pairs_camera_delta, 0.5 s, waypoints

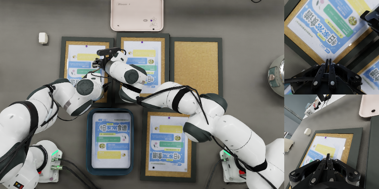R -253 -194 1261, -59 -33 74, 80 -26 53, 0. L -228 2 1246, 0 9 100, 71 -70 6, 9. Camera 1267, 0 -9 -100

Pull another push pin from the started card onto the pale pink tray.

R: position x=+1 y=+2 z=+10 rotation rx=-0.1 ry=+0.4 rz=-0.1 grip=-1 | L: position x=-8 y=-11 z=-55 rotation rx=+0.2 ry=+0.0 rz=+0.9 grip=-9
